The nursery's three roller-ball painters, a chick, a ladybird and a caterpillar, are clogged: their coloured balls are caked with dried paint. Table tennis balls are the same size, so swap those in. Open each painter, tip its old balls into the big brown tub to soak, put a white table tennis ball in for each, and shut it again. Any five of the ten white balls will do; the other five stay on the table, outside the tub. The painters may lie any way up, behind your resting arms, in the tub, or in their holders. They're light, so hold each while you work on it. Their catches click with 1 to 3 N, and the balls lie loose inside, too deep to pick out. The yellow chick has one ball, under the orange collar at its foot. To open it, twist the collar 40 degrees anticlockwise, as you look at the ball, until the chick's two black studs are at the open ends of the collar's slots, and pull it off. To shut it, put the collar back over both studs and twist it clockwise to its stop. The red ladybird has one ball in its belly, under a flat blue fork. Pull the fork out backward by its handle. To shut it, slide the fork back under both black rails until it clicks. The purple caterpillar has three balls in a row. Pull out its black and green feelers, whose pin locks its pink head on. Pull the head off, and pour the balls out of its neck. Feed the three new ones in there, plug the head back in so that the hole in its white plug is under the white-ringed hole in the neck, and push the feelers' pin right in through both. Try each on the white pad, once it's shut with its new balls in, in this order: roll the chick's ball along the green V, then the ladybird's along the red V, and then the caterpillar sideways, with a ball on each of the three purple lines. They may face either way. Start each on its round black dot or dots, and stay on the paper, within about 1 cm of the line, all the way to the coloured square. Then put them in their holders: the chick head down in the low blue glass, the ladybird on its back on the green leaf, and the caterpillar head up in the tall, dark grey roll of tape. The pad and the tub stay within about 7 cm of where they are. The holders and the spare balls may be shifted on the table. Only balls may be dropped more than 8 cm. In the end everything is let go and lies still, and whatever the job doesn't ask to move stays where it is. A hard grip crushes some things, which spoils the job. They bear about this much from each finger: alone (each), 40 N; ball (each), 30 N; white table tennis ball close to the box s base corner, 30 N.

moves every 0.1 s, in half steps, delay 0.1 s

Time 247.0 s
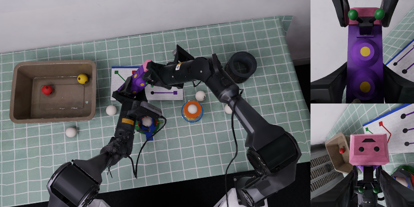C577 R492705312433573511569567475032 L480716316518515597570568477049

R500500500500500500481
R500500500500500500482
R500500500500500500486
R500500500500500500488
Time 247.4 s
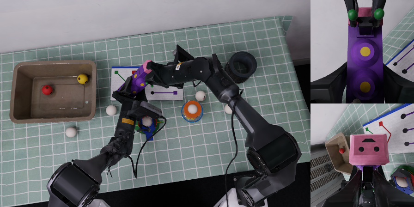C577 R492705312433573511569567475015 L480716316518515597570568477049

R500500500500500500493
R500500500500500500493
R501496492500500500493
R504492484
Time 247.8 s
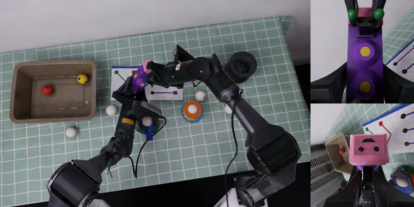C577 R492705312433573511569567475015 L480716316518515597570568477049

R507484473
R508480464
R508478462
R507480466
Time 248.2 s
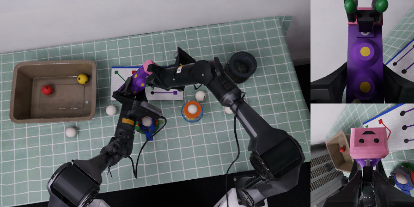C577 R493703309432573511569568474015 L480716316518515597570568477049

R507484473
R506486474
R507488477
R509488478
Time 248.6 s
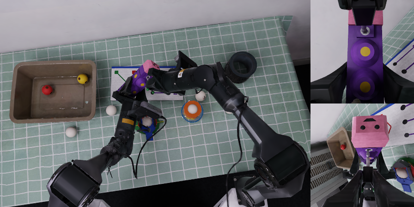C577 R493701305432573511569568474015 L480716316518515597570568477049

R511488478
R510492485
R509496488
R507498492
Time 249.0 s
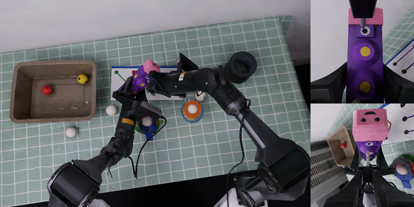C577 R493699304432572511568568474015 L480716316518515597570568477049

R507498492
R507496494
R507496494
R505498493
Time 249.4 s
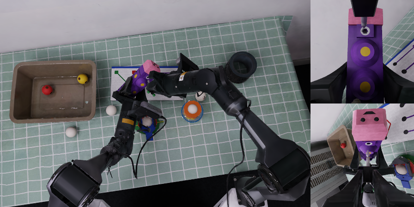C577 R494699304432573512569568474015 L480716316518515597570568477049

R502500494
R501502496
hold
hold
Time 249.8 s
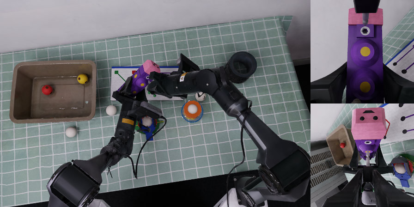C577 R494699303433573511569568475015 L480716316518515597570568477049

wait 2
R524504505509506495490
R549510511514510491490
R572518520523514485490
R581520528529516486490
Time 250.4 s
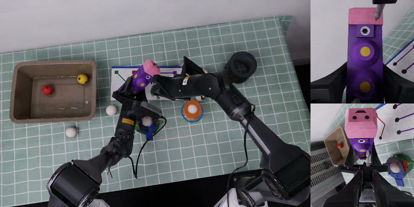C577 R500701302437576516572565476015 L480716316518515597570568477049

R578518531529516486490
R574522540530514484490
R574524547533514483490
R569524549530512484490
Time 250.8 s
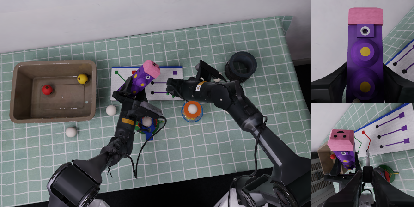C577 R512705305445578531576562479015 L480716316518515597570568477049

R559526562531508482490
R552526575529504481490
R547530583530502480490
R533526563519502484490
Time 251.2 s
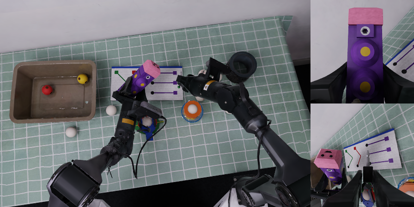C577 R521709315454577544581557486015 L480716316518515597570568477049

R524528565516498483490
R520532575516494481490
R519532592520490478490
R514516572517492483490
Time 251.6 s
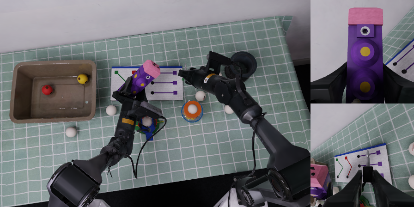C577 R524716324460579547587549492015 L480716316518515597570568477049

R512516574518490481490
R511520580519486480490
R512524584520486478490
R515530588519484475490
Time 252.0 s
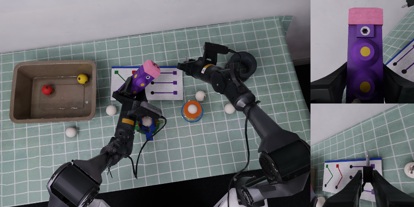C577 R526720334465580549592539502015 L480716316518515597570568477049

R514532589519482473490
R514528579518482477490
R514532579517482474490
R513538581517480474490
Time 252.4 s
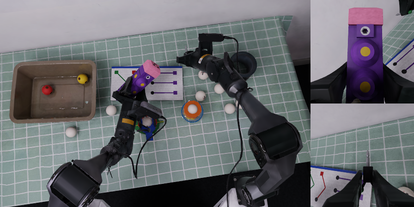C577 R528727345471581551596526514015 L480716316518515597570568477049

R512534574516482476490
R514542568514482475490
R514546568514482475490
R513544563515482478490
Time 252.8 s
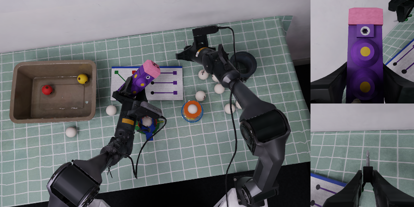C577 R529735354476582552596511526015 L480716316518515597570568477049

R512544550512488485490
R509540538510492491490
R506534533509496495490
R504522527508496497490
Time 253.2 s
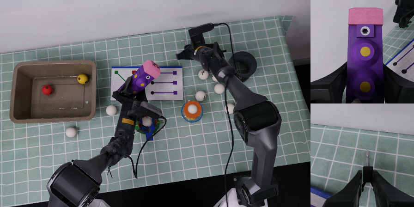C577 R531744358479583552595504532015 L480716316518515597570568477049

R504516523509498499490
R503512520509498499490
R503512520508500501490
R504516517
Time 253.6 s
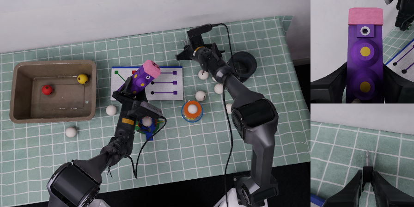C577 R530746360479582553594503533015 L480716316518515597570568477049

R506520513
R506520513
R504518510
R505514509
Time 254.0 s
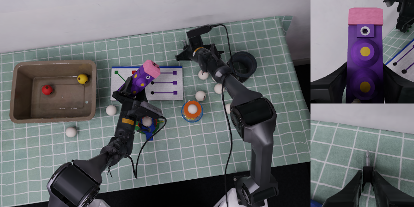C577 R530749360479582554594502533015 L480716316518515597570568477049

R505508509
R505506509
R505504509
R504504510
